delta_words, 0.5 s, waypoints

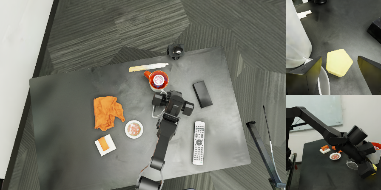R 139 1169 191, 21 71 67, 95 0 -30, 55. Camera 1211, -1 99 17, 100 1 0

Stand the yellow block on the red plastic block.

R right 8 up 18 near 6 tipaway 0 close 26
